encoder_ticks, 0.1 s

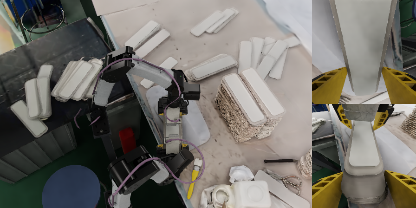R joints 19 101 29 26 -41 -40, 286 -15 24, 28 80 -54, 96 -28 9, 81. L joints -16 110 77 -58 0 89, 326 135 45, -3 0 -100, -97 26 3, 75. Camera 83 -496 1225, 13 50 -85, 97 -26 0
2269,3196,2378,2344,1579,1591,81,1863,3300,2919,1383,2051,3057,75

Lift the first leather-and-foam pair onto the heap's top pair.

2269,3196,2378,2343,1579,1591,79,1874,3283,2936,1365,2048,3086,72
